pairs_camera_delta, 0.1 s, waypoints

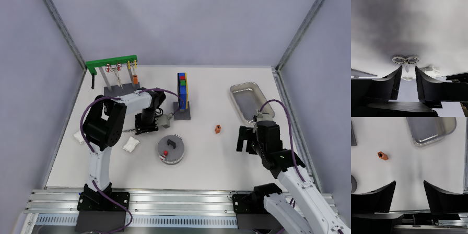R 308 107 810, 6 -24 97, 100 6 -4, 84. L -182 61 951, -21 55 81, 15 84 -53, 37. Camera 854, -1 -52 -85

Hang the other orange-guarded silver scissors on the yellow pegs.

R: position x=+0 y=-1 z=+0 rotation rx=+0.0 ry=-0.3 rz=+0.4 grip=+1 | L: position x=+3 y=-2 z=+9 rotation rx=+1.6 ry=+0.3 rz=-1.3 grip=-1
